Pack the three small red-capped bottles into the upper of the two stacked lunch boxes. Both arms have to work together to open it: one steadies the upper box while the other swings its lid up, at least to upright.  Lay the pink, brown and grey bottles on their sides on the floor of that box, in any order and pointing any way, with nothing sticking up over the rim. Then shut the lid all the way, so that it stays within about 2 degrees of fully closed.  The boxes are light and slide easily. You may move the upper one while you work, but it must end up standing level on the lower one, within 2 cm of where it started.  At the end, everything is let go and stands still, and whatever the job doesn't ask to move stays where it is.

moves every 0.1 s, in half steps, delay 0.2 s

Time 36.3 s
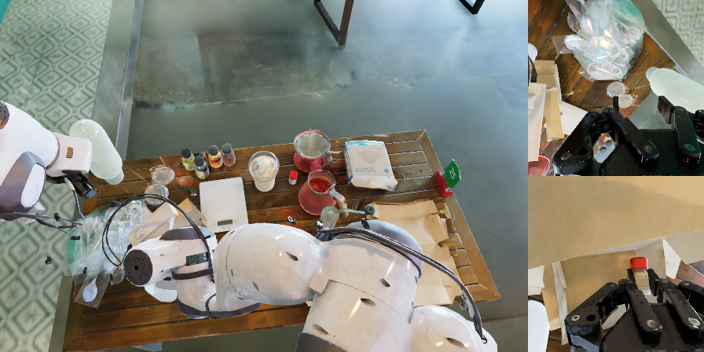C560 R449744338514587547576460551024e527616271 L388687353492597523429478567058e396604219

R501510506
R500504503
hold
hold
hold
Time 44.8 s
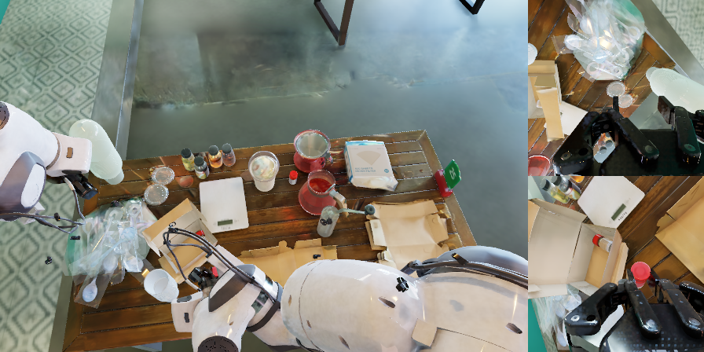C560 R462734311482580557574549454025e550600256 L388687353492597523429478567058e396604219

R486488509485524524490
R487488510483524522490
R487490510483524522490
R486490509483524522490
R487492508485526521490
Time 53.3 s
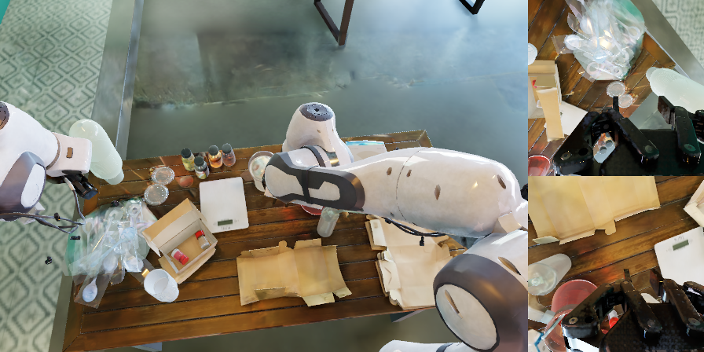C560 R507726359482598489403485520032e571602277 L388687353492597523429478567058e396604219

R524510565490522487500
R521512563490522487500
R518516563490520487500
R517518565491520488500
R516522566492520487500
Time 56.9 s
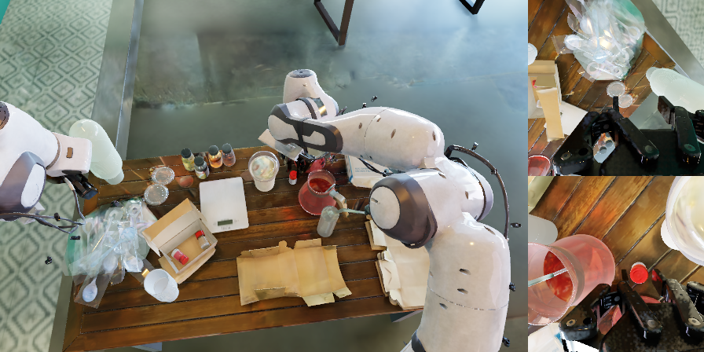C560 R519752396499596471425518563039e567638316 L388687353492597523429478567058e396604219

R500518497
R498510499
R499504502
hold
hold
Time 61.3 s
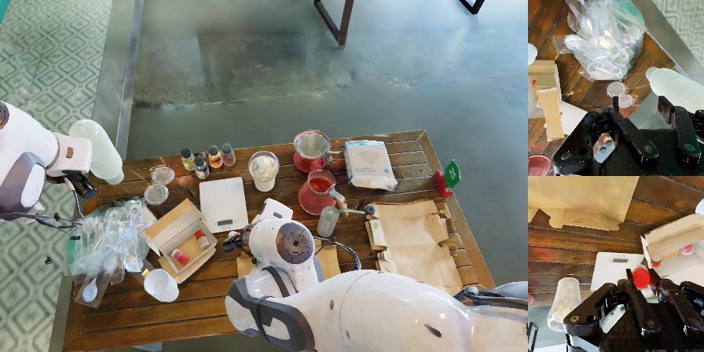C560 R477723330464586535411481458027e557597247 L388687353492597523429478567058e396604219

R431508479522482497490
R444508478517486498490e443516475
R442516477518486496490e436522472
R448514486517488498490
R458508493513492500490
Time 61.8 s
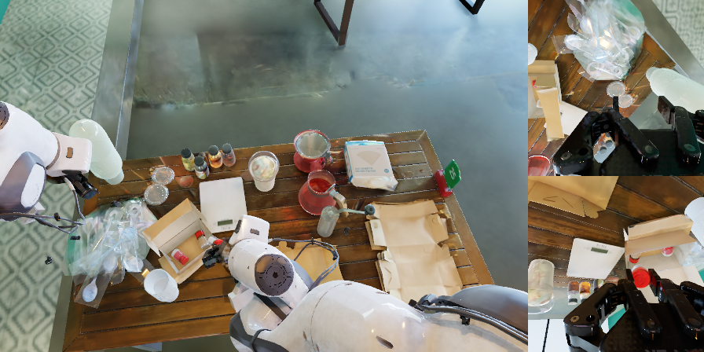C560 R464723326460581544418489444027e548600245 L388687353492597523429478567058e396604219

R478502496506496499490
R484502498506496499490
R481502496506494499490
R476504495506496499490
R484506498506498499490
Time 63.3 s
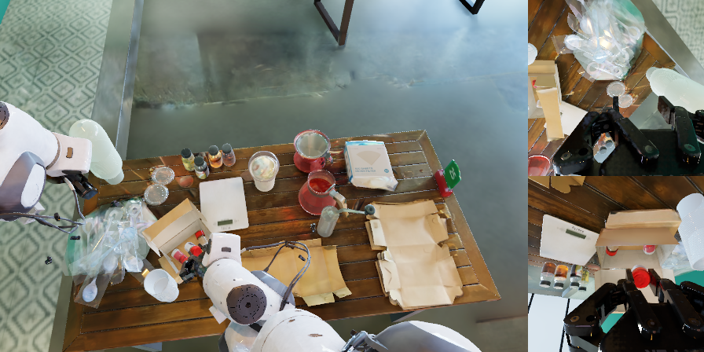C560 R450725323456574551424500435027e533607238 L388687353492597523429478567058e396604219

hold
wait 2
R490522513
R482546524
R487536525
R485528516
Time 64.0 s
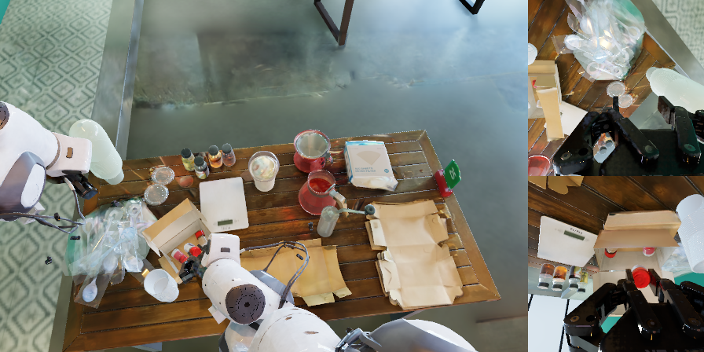C560 R449728324456575550424500435027e531608239 L388687353492597523429478567058e396604219

R481524508
R483534520
R488518516
R489512504
R491512506
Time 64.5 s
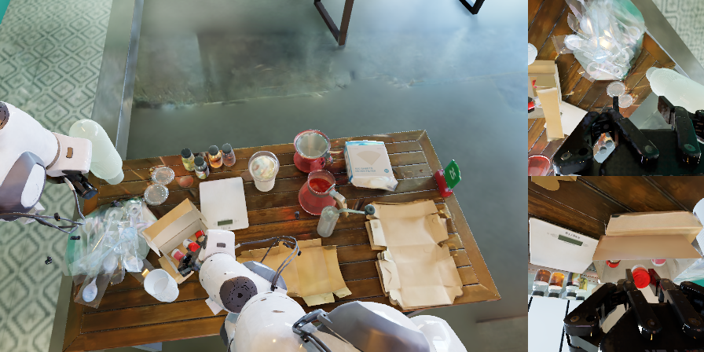C560 R446737330456574551424500435027e521615245 L388687353492597523429478567058e396604219

R492516511
R490512510
R491510506
R492508507
R494510508
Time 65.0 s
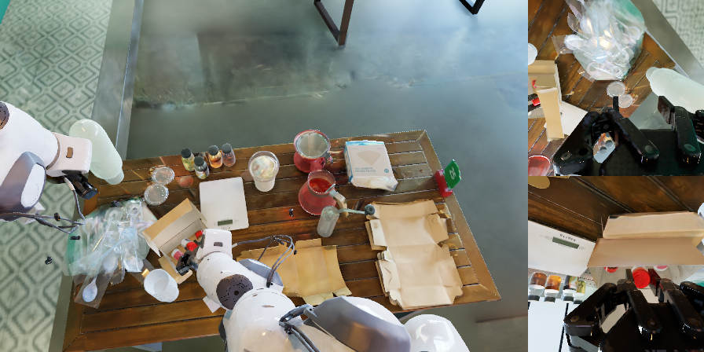C560 R444740331456574550424500435027e518618247 L388687353492597523429478567058e396604219

R494508505
R495504504
hold
hold
hold
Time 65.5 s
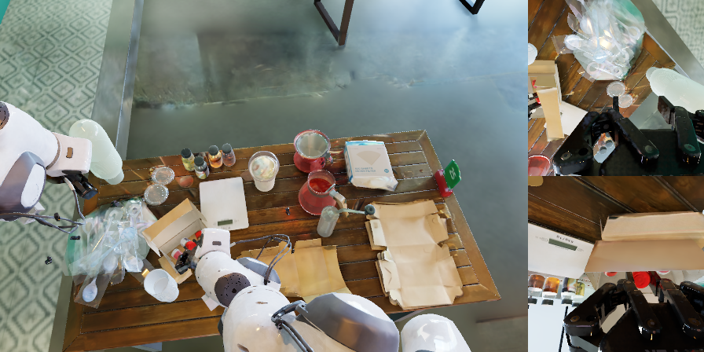C560 R443742333456574550424500435026e516620248 L388687353492597523429478567058e396604219

R500498500500500500514
R500498500500500500507
R500498500500500500507
hold
hold
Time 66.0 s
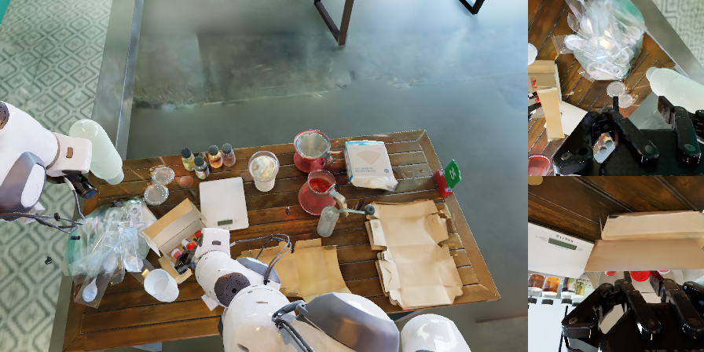C560 R443742333456574550424500435032e516620248 L388687353492597523429478567058e396604219

hold
R516470482
R532440464
R541420451
R538424456
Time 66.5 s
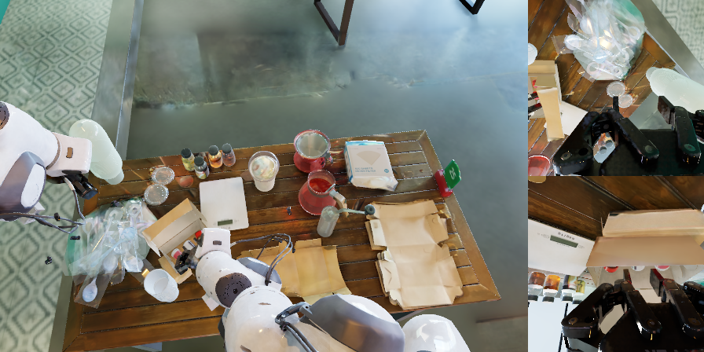C560 R444738331456574551424500435033e519618246 L388687353492597523429478567058e396604219

R515422486498502496500
R498418503495502494500
R479416522492500491500
R473418530492500491500
R468426536490500490500
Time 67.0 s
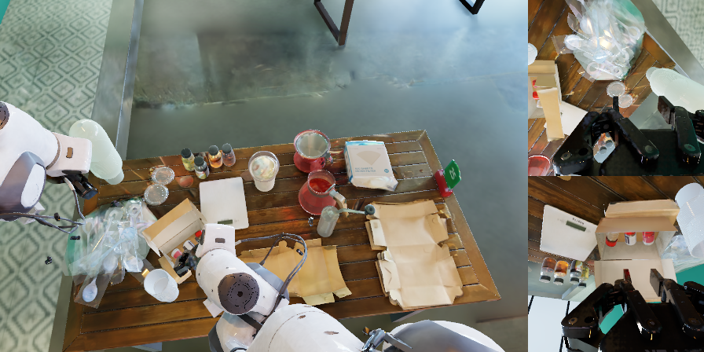C560 R448717326458577548424500435033e538604238 L388687353492597523429478567058e396604219

R465430537490500490500
R461448539488500489500
R461462539488500489500
R457486541488500489500
R455502544487500490500
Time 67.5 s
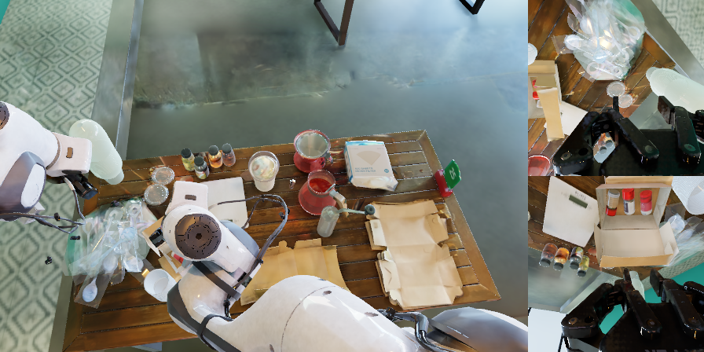C560 R440701335465584541424500435033e542602241 L388687353492597523429478567058e396604219

R456526542488500489500
R455536537490500490500
R460542530490500493500
R466548529490500493500
R476548522494500498500
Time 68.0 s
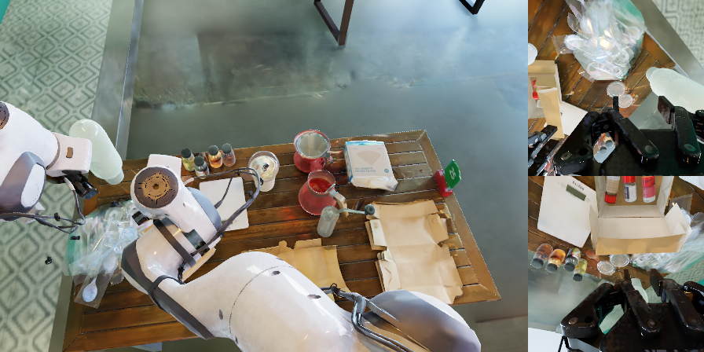C560 R430705346474591532424501435033e529610247 L388687353492597523429478567058e396604219

R479544515
R486544509
R488546513
R497532500
R509518484
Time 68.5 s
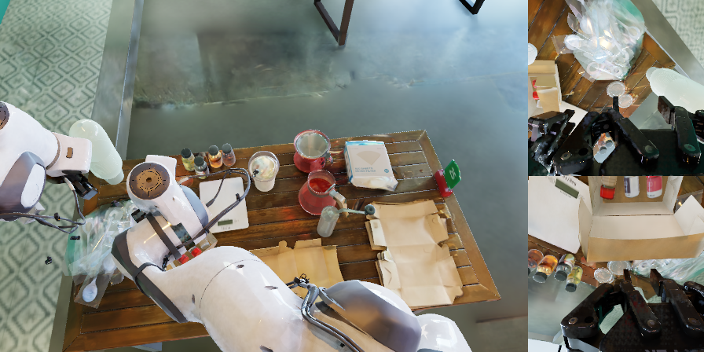C560 R426717350476593529424500435033e519617251 L388687353492597523429478567058e396604219

R521502468
R529498467
R532498467
R531500465e523480472
R532506464e520482473
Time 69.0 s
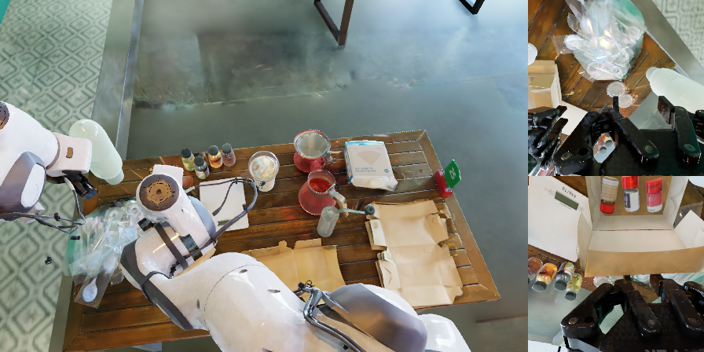C560 R430720345475593528424500435033e521615250 L388687353492597523429478567058e396604219

R531510461
R532518464
R531524468
R525534473
R519540477
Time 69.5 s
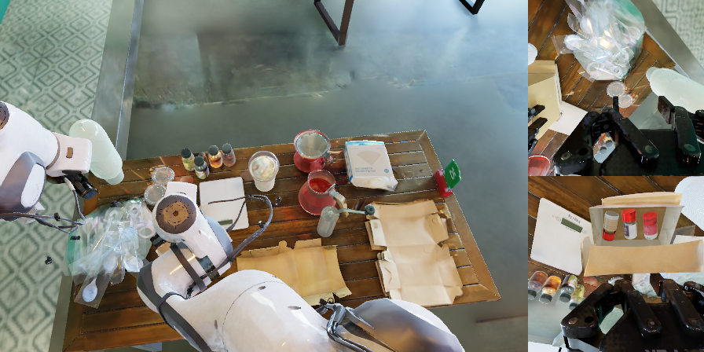C560 R438722336476593528424500435033e527611245 L388687353492597523429478567058e396604219

R512540484
R506536492
R502532497
R498518499
R499514502
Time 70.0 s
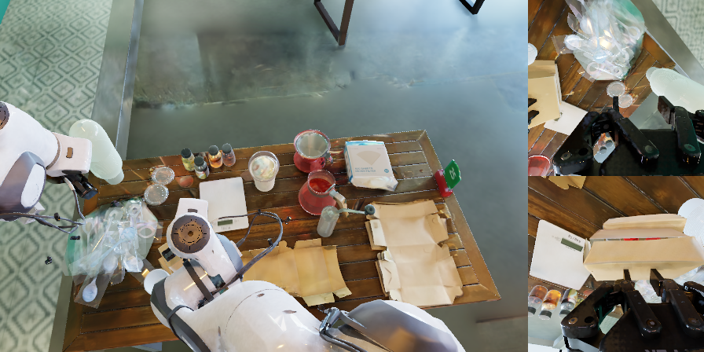C560 R443732331476593528424500435033e526611244 L388687353492597523429478567058e396604219

R499514502
R499520502
R496518502
R496516502
R498514503
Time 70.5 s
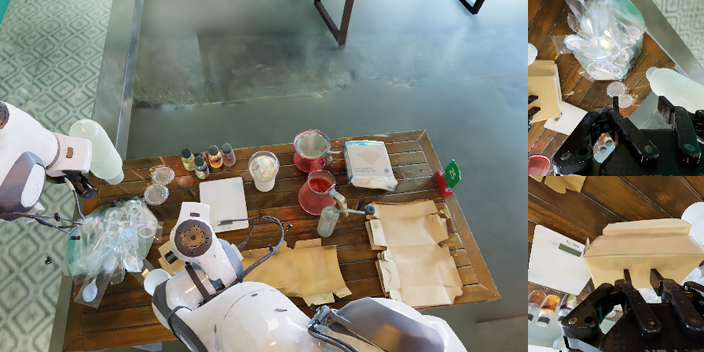C560 R443736331476593528424500435033e524612245 L388687353492597523429478567058e396604219

R498514503
R496508502
R496504502
hold
hold
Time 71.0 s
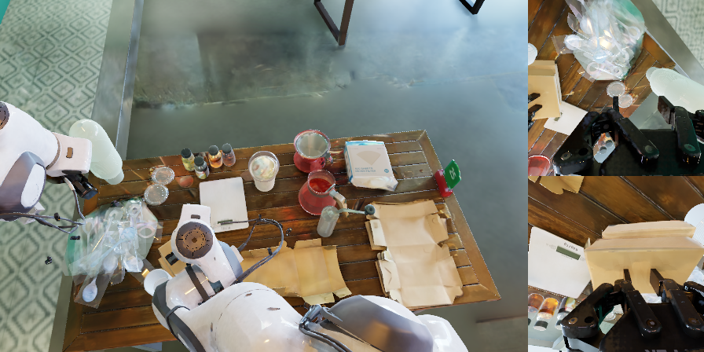C560 R443738331476593528424500435033e523614246 L388687353492597523429478567058e396604219

hold
R502470497500500500540
R505436494501500498540
R509414484498500499540
R515420484498500499535
R514428491501500498526
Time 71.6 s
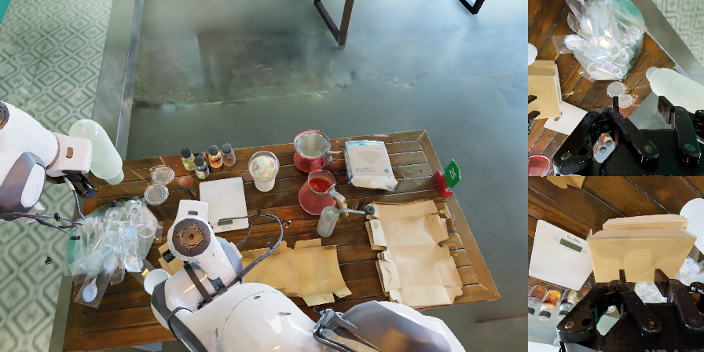C560 R443730331475592529424500435049e527611244 L388687353492597523429478567058e396604219

R511426488501502498516
R507456490498502499507
R508488496
R505506504
hold
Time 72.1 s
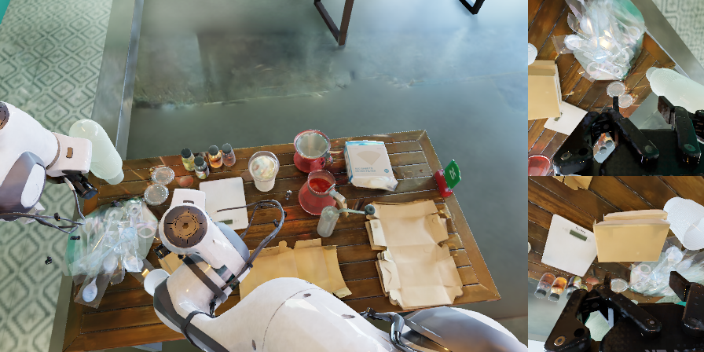C560 R445714329476593528424500435079e539603241 L388687353492597523429478567058e396604219

hold
hold
hold
hold
hold
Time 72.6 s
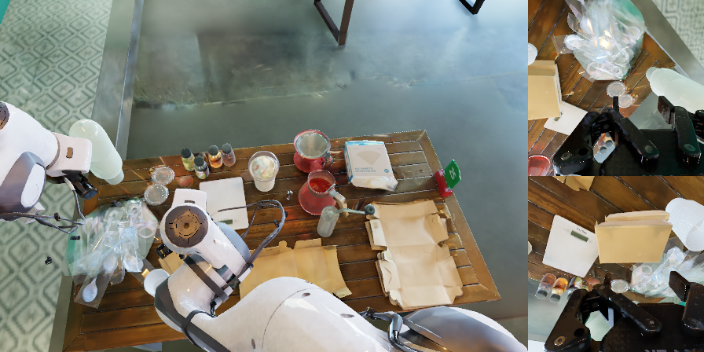C560 R445714329476593528424500435079e539603241 L388687353492597523429478567058e396604219

hold
hold
hold
hold
hold
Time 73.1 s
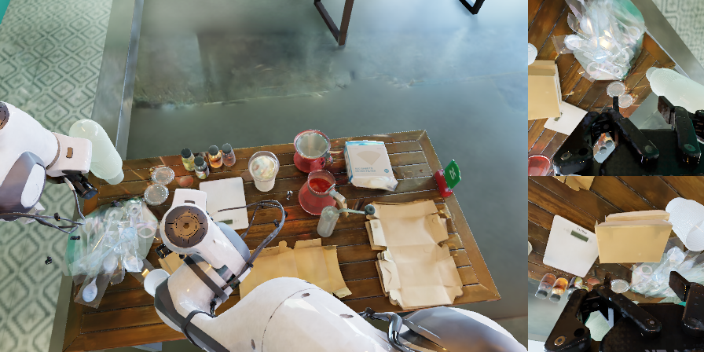C560 R445714329476593529424500435079e539604241 L388687353492597523429478567058e396604219

hold
hold
hold
hold
hold
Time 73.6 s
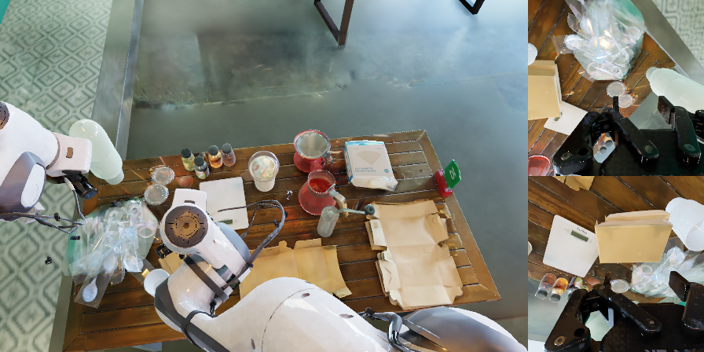C560 R445714329476593529424500435079e539604241 L388687353492597523429478567058e396604219

done
